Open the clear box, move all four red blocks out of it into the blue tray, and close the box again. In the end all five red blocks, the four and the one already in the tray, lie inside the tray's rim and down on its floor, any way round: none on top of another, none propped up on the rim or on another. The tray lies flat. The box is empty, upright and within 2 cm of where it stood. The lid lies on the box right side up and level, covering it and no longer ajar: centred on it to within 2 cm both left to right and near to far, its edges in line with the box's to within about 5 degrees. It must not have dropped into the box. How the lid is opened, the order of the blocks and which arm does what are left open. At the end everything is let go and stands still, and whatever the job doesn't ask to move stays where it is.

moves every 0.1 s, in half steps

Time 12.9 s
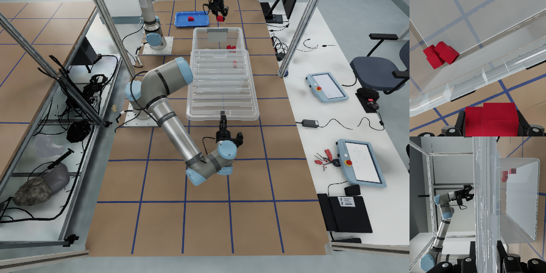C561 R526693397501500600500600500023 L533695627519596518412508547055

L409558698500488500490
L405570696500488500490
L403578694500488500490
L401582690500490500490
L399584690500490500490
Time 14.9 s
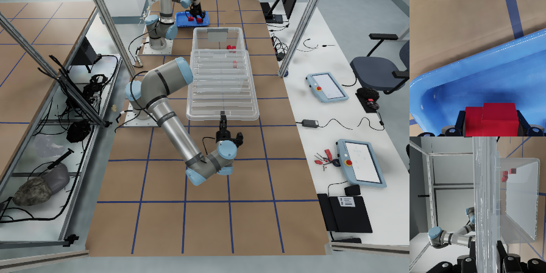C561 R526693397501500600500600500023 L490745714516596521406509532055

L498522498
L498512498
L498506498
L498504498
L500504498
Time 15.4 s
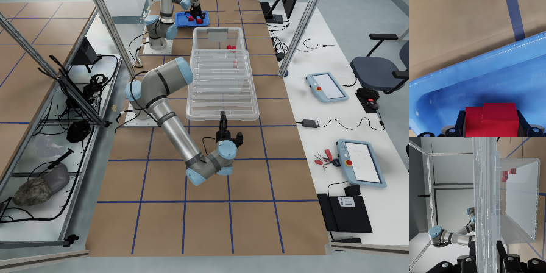C561 R526693397501500600500600500023 L490747714516596521406509532055

hold
hold
hold
hold
hold
L500498500502500500517
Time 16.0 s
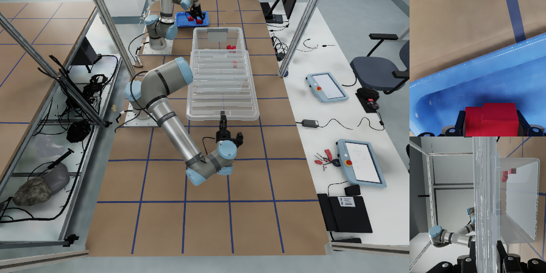C561 R526693397501500600500600500023 L490747713516597521406509532055

L500498500502500500517
L500484500502500500517
L500468500500500500517
L502436496500498500517
L504406492500498500505
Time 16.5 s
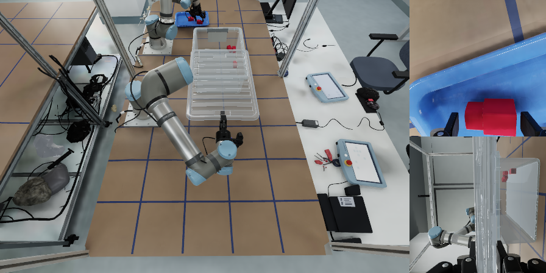C561 R526693397501500600500600500023 L490744713516596521406509532072

L521386462498494498500
L535374433498492496500
L556382395496486494500
L570392365496482492500
L581404345496480492500
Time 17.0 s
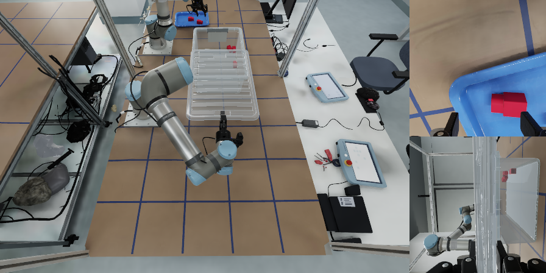C561 R526693397501500600500600500023 L496728702517596520404511527072

L587410331496478490500
L589414325494478490500
L591416322494478490500
L591418320494476490500
L591418320494476490500
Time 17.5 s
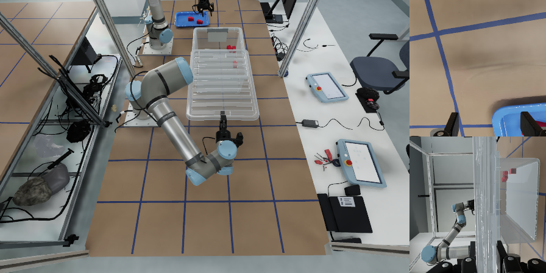C561 R526693397501500600500600500023 L510715676519596520402516515072

L591420320494476490500
L591420318494476490500
L591426316494476490500
L591430314494476490500
L591440310494476490500
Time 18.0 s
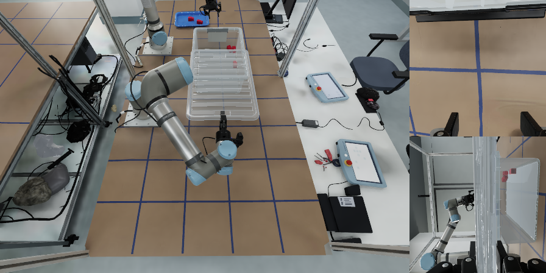C561 R526693397501500600500600500023 L524704648521596519402521502072

L589446309494476490500
L587460305494476490500
L585472303494474490500
L585508309492474488500
L585538317492472488500
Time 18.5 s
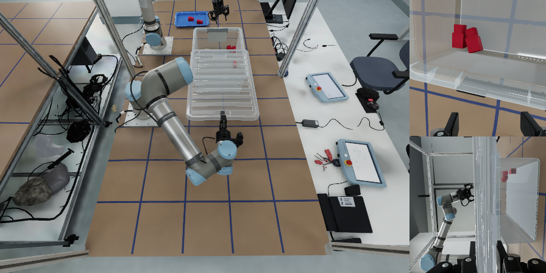C561 R526693397501500600500600500023 L537699619524595519404526488072

L576590361494474490500
L566630401494478490500
L553648443496482492500
L542654473496486494500
L530632492498490496500
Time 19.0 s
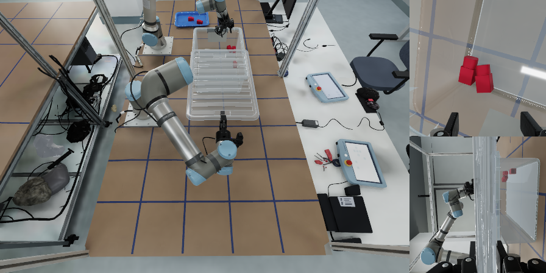C561 R526693397501500600500600500023 L547717605527595519408531477072

L522608502498494498500
L514574506
L508546506
L504526504
L502514502
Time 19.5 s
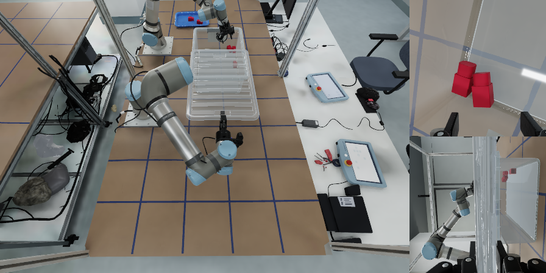C561 R526693397501500600500600500023 L549727605527594519408531475072

L500506502
hold
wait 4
L504512502
L506524506
L514550510
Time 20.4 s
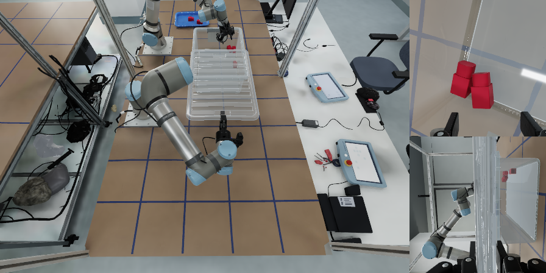C561 R526693397501500600500600500023 L549729606527595519408531475072

L518574516502500498500
L522584518
L522586518
L520578516
L518568514
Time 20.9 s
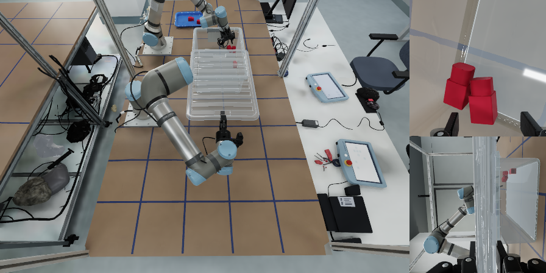C561 R526693397501500600500600500023 L552741608527594519408532475072

L514548510
L508532508
L506518504
L504508502
L502504500
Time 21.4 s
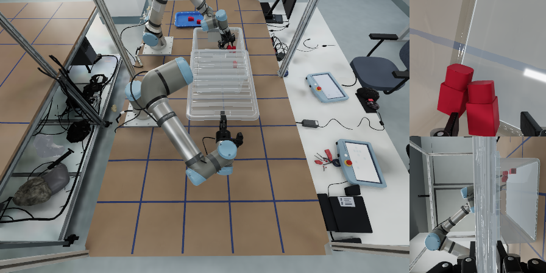C561 R526693397501500600500600500023 L553746609527594519408532475072

hold
hold
L502500500500500500460
L502500500500500500460
L502498500500500500460
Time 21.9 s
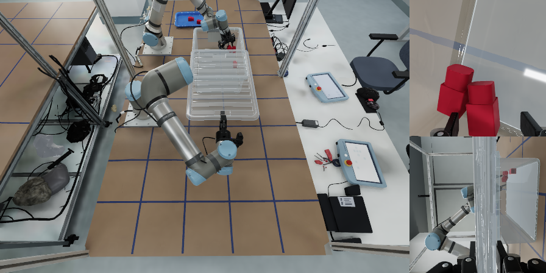C561 R526693397501500600500600500023 L554746609527594519409532475068

hold
L500498500500500500460
L494504498498500502460
L496502500500500500466
L496502500500500500467
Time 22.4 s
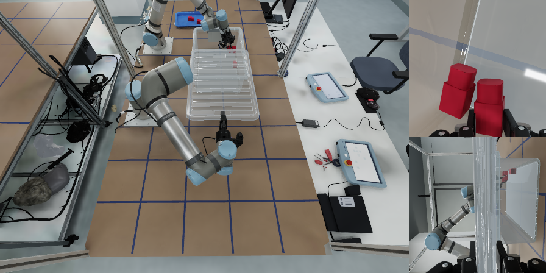C561 R526693397501500600500600500023 L554745609528594519409532475034

L496502500500500500467
L496502500500500502467
hold
hold
hold
hold
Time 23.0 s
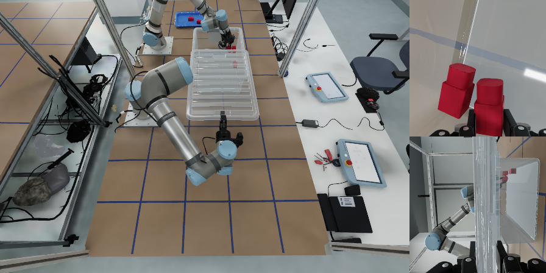C561 R526693397501500600500600500023 L554746609527594520409532475033

hold
L496486496
L492470492
L488436486
L486402480
L484362474
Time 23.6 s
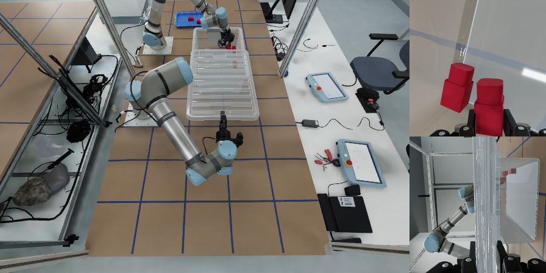C561 R526693397501500600500600500023 L552740608526594519408531475033

L484330470
L482306470
L480290472
L466294507
L453302543
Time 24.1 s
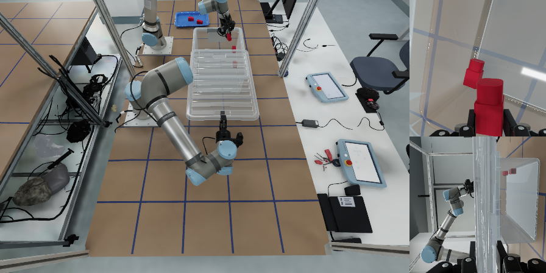C561 R526693397501500600500600500023 L549712604527594519408531475033

L438338593
L428370633
L423412665
L417444683
L417470695
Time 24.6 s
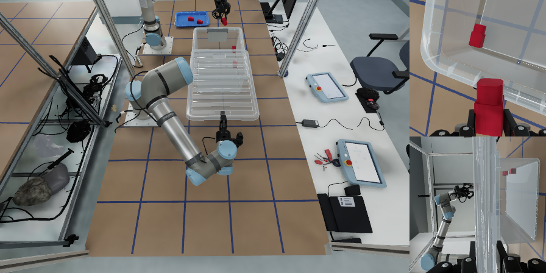C561 R526693397501500600500600500023 L539694624527594519408531475033

L415488701
L415502703
L415512703
L415522701
L415532699
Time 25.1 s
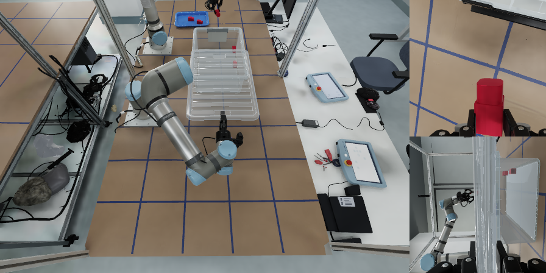C561 R526693397501500600500600500023 L527695655527594519408531475033

L415542697
L413550697
L413560693
L413566691
L413576689
